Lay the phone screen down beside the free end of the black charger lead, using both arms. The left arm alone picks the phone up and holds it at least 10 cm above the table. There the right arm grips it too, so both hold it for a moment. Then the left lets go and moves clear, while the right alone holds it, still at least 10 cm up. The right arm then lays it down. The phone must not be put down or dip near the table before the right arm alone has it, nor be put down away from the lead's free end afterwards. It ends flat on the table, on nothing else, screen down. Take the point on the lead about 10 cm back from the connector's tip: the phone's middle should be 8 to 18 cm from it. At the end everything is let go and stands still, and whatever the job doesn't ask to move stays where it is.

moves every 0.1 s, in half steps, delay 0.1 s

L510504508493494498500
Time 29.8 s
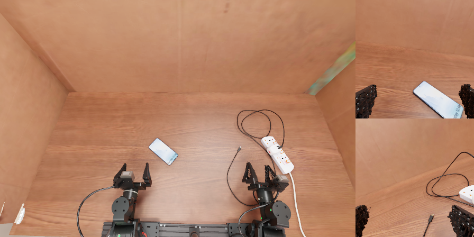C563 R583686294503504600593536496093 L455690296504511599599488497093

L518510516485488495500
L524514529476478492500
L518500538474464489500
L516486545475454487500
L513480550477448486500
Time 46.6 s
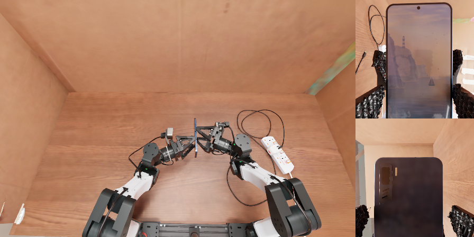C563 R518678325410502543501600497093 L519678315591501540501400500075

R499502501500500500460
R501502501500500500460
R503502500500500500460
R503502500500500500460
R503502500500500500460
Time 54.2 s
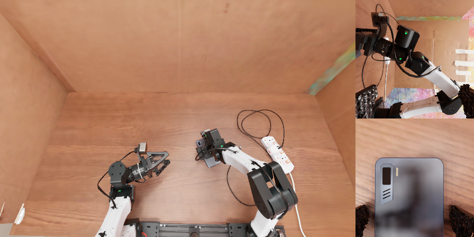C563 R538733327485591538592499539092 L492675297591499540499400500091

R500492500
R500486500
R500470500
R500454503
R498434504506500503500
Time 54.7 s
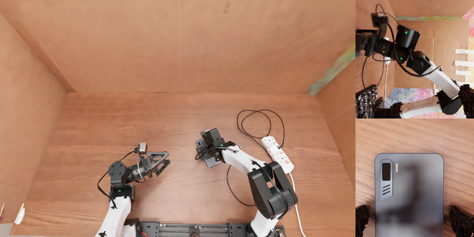C563 R538733325486593534592499539092 L492675297591499540499400500091

R497418506510500505500
R498412504510500505500
R501416499510500505500
R503420494507500505500
R505424490507500505500
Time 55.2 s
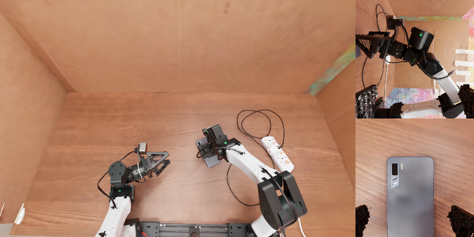C563 R539720324486593535592499539092 L492675297591499540499400500091

R502434493507500505500
R502444496507500505500
R501462499506500503500
R500472500506500503500
R499480501
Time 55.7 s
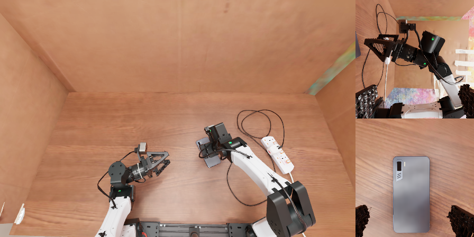C563 R540713322485592536592499539092 L492675297591499540499400500091

R500480503
R499480501
R499480501
R499484501
R500490500
hold
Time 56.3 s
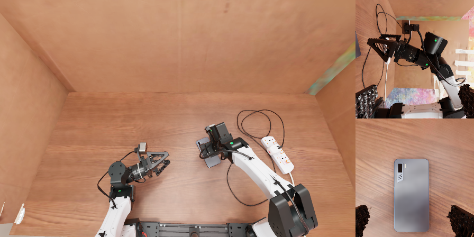C563 R540710323485591538592499539092 L492675297591499540499400500091

hold
hold
hold
hold
hold
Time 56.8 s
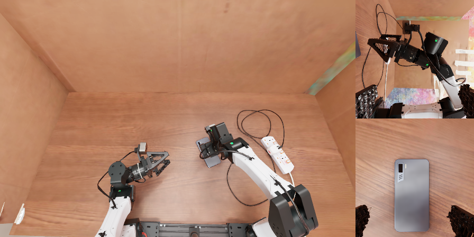C563 R539710322484591538592500539092 L492675297591499540499400500091

hold
hold
hold
hold
hold
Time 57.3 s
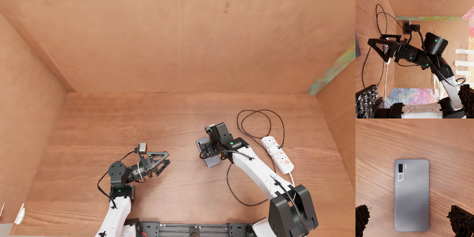C563 R539710322484591538592500539092 L492675297591499540499400500091

hold
hold
hold
hold
hold
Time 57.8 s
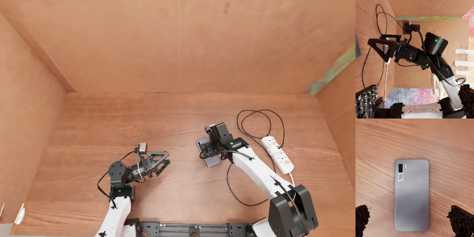C563 R539710322484591538592500539092 L492675297591499540499400500091

done
